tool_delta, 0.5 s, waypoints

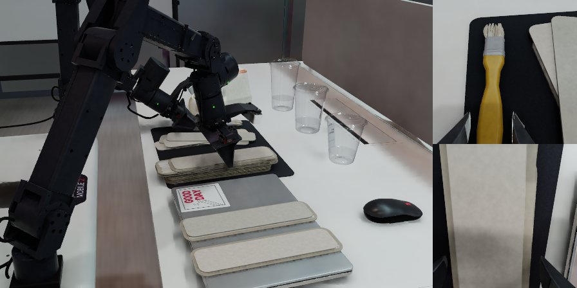R 14 432 928, 23 97 6, 31 -1 -95, 81. L -56 463 1192, 81 58 11, 14 0 -99, 37. Camera 475, 0 40 92, 100 0 0

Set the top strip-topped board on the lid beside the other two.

R501499500501501500499 L497500500500499500499
